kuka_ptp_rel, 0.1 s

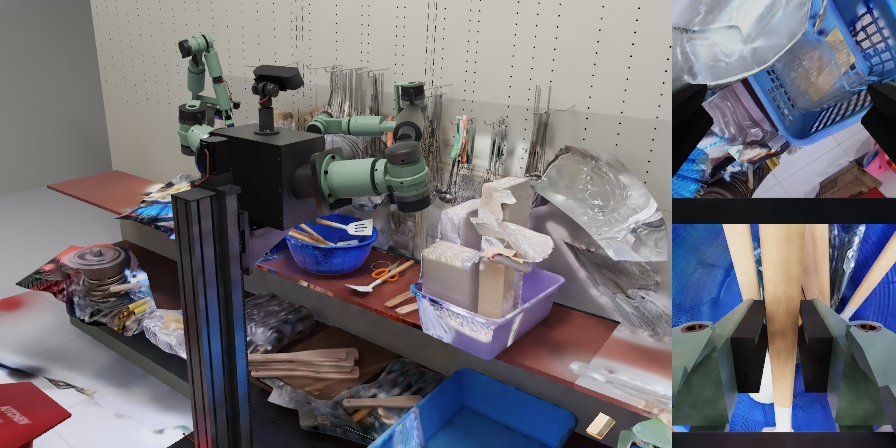R joints 12 104 7 -79 84 79 -20, 276 130 202, 18 20 -96, 75 61 26, 16. L joints -5 32 -81 -118 -139 142 -64, 274 521 447, 23 -5 -97, -62 -78 -11, 75. Camera -1126 -1151 875, 72 61 -34, 64 -76 0

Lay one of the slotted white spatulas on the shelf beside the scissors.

R: PTP_REL {A1 -0.26, A2 -3.31, A3 -0.12, A4 -3.68, A5 1.66, A6 0.28, A7 -3.63}
R: GRIP(0.0)
